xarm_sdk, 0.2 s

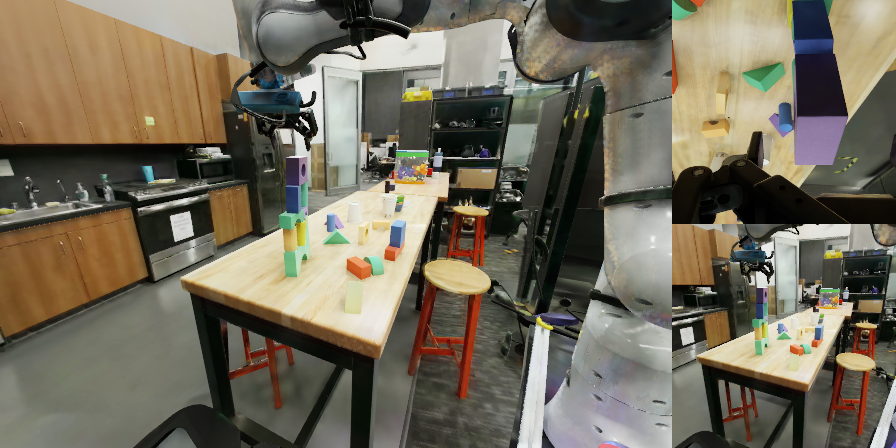R 675 32 355, 25 -44 -86, 89 45 3, 87. Camera 146 496 373, 60 -74 -31, -77 -63 0
arm.set_servo_cartesian([675.5, 31.9, 355.1, 177.9, 30.7, 115.6])
arm.set_gripper_position(846)

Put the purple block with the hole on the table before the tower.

arm.set_servo_cartesian([679.4, 25.8, 357.2, 180.0, 29.9, 117.7])
